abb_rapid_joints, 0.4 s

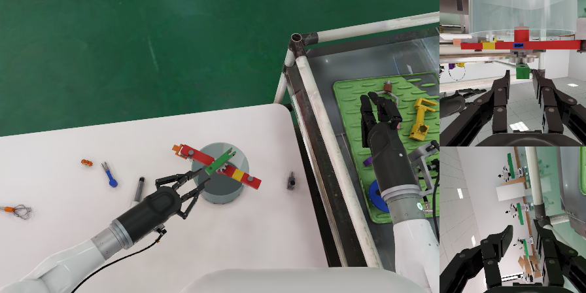R joints 35 -62 -6 72 -38 -8 76, 664 -338 340, 99 7 -9, -10 17 -98, 25. L joints -59 57 96 -40 142 -51 67, 522 46 176, 65 -72 -26, 74 67 0, 28. Camera 235 -3 1037, 40 1 -92, 2 -100 0
T_ROB_R: MoveAbsJ [34.5,-61.5,-5.5,72.4,-37.6,-8.1,76.3], vmax, fine, tool0;
T_ROB_R: g_MoveTo 25.3;
T_ROB_L: MoveAbsJ [-59.2,57.1,95.7,-39.6,142.5,-50.9,66.9], vmax, fine, tool0;
T_ROB_L: g_MoveTo 28.3;

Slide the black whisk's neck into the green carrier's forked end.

T_ROB_R: MoveAbsJ [43.5,-51.1,-27.9,76.4,-28.8,16.6,80.0], vmax, fine, tool0;
T_ROB_R: g_MoveTo 25.7;
T_ROB_L: g_MoveTo 29.1;
